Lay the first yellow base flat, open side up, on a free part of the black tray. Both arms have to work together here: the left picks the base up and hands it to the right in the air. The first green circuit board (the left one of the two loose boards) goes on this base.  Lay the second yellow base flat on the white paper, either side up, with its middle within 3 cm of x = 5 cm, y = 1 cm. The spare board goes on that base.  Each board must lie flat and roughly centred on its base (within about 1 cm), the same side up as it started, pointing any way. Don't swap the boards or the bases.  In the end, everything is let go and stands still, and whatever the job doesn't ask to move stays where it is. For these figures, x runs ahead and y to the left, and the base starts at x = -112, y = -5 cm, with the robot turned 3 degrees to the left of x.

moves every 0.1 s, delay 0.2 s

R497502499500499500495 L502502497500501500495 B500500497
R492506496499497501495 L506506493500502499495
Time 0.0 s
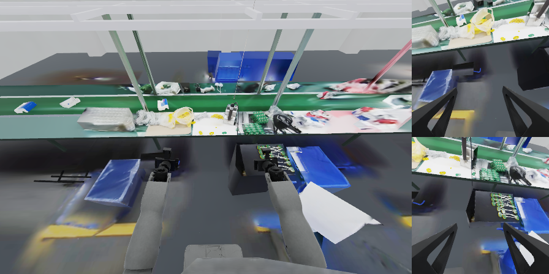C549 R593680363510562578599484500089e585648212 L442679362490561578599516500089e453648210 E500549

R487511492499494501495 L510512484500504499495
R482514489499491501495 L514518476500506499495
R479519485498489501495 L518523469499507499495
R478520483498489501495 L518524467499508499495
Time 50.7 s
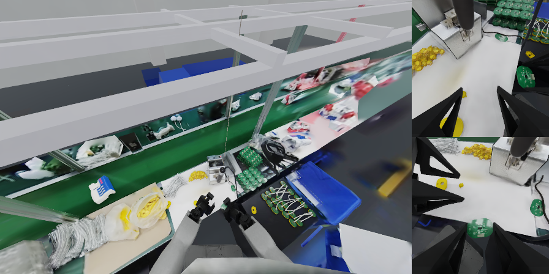C550 R529743305455570556580504560050e585647189 L508744318546566559576505435067e451650199 E500549

R534504482499507500500 L535496517504505497500
R535507485499508500500 L536496517503505497500
R535509487500508499500 L536496517503506496500
R534512490500508499500 L535495518503506496500
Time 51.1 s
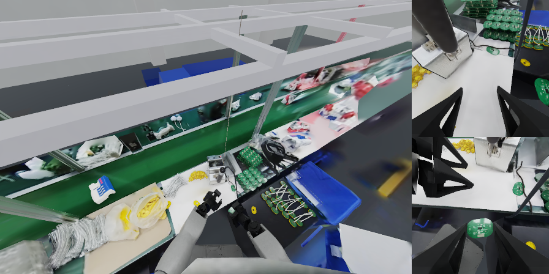C550 R543745299461570560586504551050e588644181 L521743324554561558571505429067e457651207 E500549

R534515491500509500500 L533495518504505497500
R535518491499509500500 L533496517504505497500
R533520492499509500500 L530500514502504497500
R530520494500508500500 L525503513501503498500
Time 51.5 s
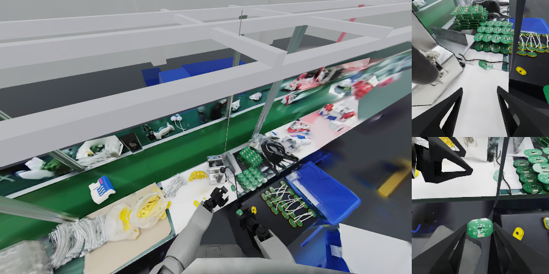C550 R558749297469570565592503540050e589643178 L534742330561556557565506424067e463651217 E500549

R529520496500508501500 L522504513502502499500
R529521497500509501500 L517507511
R530521500500509500500 L513509510e509496524
R528521501500509500500 L511509509e508495524
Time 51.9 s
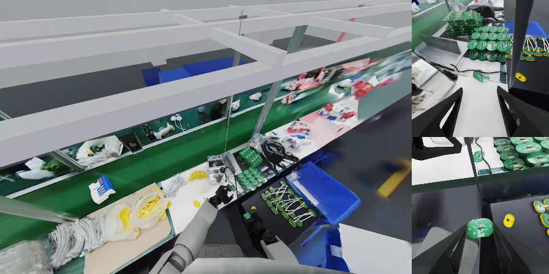C550 R571758294477570567596504529050e588644180 L542745334564553555563506422067e469649225 E500549

R528521501500508501500 L506507509
R528520501500508500500 L502504509
R525517501500507500500 L503502505
R518515503500506501500 L503500502
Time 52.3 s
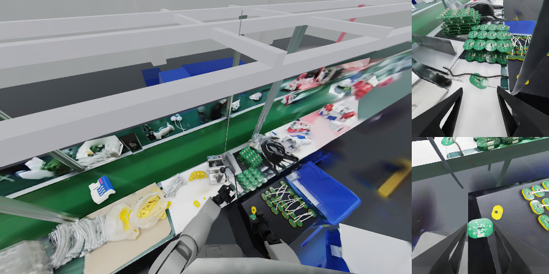C550 R583766294485570569598503518050e586646185 L545748336564554555562506422067e472648232 E500549

R514513504501505500500 L502499501
R512511504501504500500 Le495500504
R508508504 Le494500505
R505507505 L499500502
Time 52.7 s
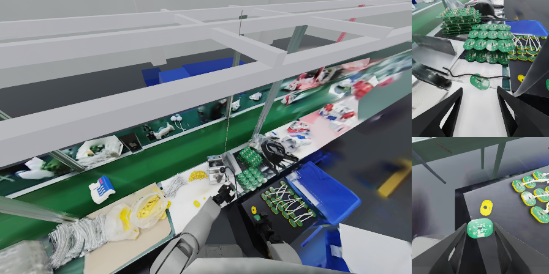C550 R590772294490570571599503511050e585647190 L547748336564553555563505422067e473648233 E500549

R503506507500502500500 L496500504
R502506507 L496500503
R500505507 L498500502
R500504505
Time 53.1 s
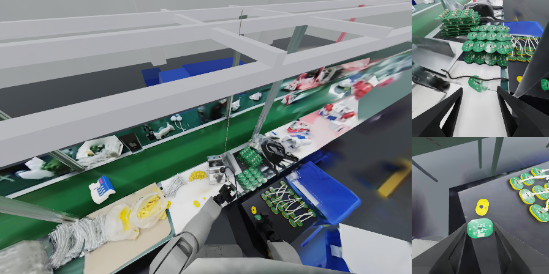C550 R591775295491570571600503509050e584648194 L547748336565553555562506422067e472648234 E500549

R501504505
R500505506
R499503505 Le494500505
R499500505 Le494500505
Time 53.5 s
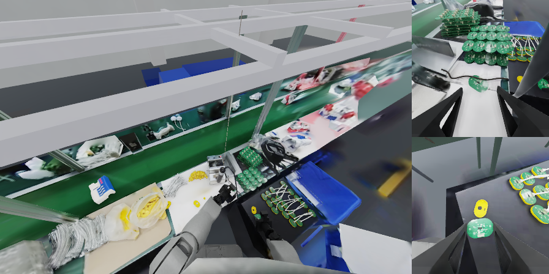C550 R593777297492570571600502508050e583649197 L547748336565553555562506422067e472648234 E500549

R499500502 L497500502
L497500502
R499499502
hold
